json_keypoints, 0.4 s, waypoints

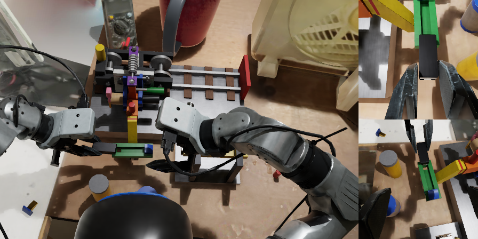R 250 -24 144, 18 75 -64, 97 -22 1, 81. L 272 89 74, -2 -71 -71, -100 5 -3, 18. Camera -3 -2 716, 46 -10 -88, -5 -99 9
{"right": {"points": [228.7, -113.6, 221.5, 200.9, -12.8, 143.9, 299.3, -35.5, 145.0]}, "left": {"points": [273.6, 173.5, 158.9, 252.7, 89.7, 73.5, 290.5, 87.7, 74.7]}}

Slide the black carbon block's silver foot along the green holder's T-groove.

{"right": {"points": [228.5, -113.5, 221.6, 200.5, -12.7, 143.9, 299.5, -35.5, 145.0]}, "left": {"points": [272.9, 171.6, 158.4, 261.0, 87.3, 73.2, 280.9, 86.2, 73.8]}}
